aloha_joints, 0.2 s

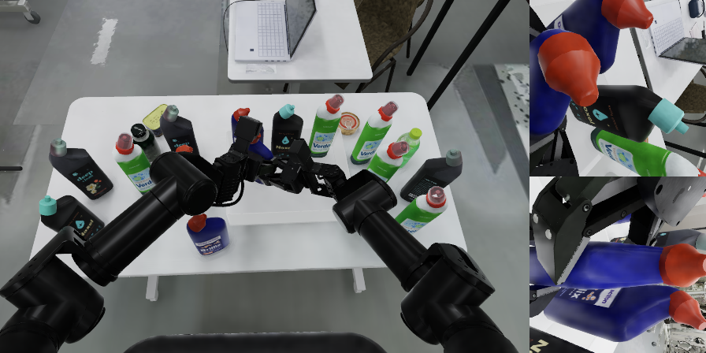R joints -40 -18 58 -44 -32 -6 36, 586 -34 75, 43 80 -42, 88 -47 0, 43. L joints -43 18 -55 -79 59 42 25, 600 -18 127, 67 -36 -65, -47 -88 1, 87. Camera 146 -7 851, 47 -3 -88, -2 -100 2
[-0.747, 0.310, -0.958, -1.375, 1.024, 0.726, 0.441, 0.82, -0.706, -0.317, 1.015, -0.767, -0.557, -0.109, 0.636, 0.40]

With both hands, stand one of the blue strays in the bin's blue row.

[-0.743, 0.305, -0.969, -1.356, 1.010, 0.713, 0.430, 0.43, -0.716, -0.281, 1.018, -0.687, -0.547, -0.148, 0.657, 0.00]
